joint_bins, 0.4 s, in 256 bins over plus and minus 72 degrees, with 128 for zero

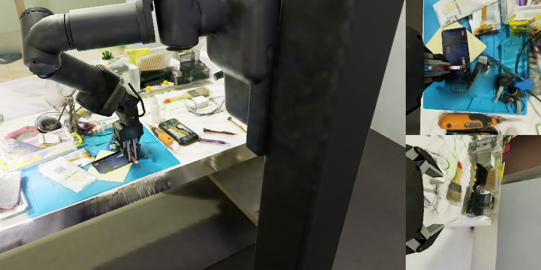R joints 11 -8 1 -123 -5 53 6, 457 -219 109, 80 13 -59, 17 -99 0, 107. L joints -84 68 -131 -119 129 18 48, 250 274 31, 0 0 -100, 1 -100 0, 15. Camera -776 635 807, 71 -44 -55, -52 -85 0

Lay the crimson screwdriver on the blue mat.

128 128 128 128 128 128 128 255 129 127 128 130 127 127 127 1
